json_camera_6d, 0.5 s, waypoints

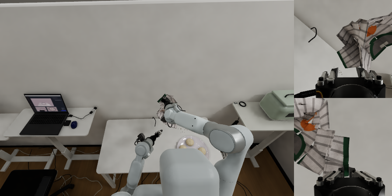R 138 -11 1098, -5 -41 91, -83 -49 -27, 12. L 109 284 1169, 50 -18 85, 58 -66 -48, 47. Camera 1356, -2 -70 -72
{"right": {"position": [0.138, -0.011, 1.098], "rotation": [-0.557, 0.768, 0.316, -0.829, -0.490, -0.271], "gripper": 0.012}, "left": {"position": [0.109, 0.284, 1.169], "rotation": [-0.647, -0.729, 0.222, 0.577, -0.659, -0.482], "gripper": 0.047}}

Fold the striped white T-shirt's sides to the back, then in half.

{"right": {"position": [0.138, -0.011, 1.098], "rotation": [-0.558, 0.767, 0.316, -0.828, -0.491, -0.271], "gripper": 0.000}, "left": {"position": [0.201, 0.253, 1.159], "rotation": [-0.784, -0.330, 0.526, 0.223, -0.940, -0.258], "gripper": 0.047}}
